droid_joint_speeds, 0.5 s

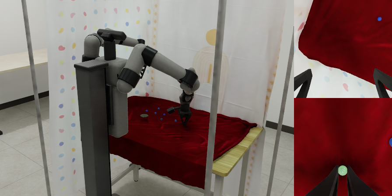R joints -51 46 -71 -89 -31 -6 -61, 430 -180 15, 1 1 -100, 72 70 1, 12. L joints -87 31 -85 -58 32 49 -63, 532 258 228, 1 1 -100, -82 -57 -1, 89. Camera -1074 -1114 825, 73 60 -34, 64 -77 0

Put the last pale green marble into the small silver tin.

[-0.15, -0.03, -0.15, -0.47, 0.11, 0.48, -0.17, 0.89, 0.00, 0.00, 0.00, 0.00, 0.00, 0.00, 0.00, 0.01]
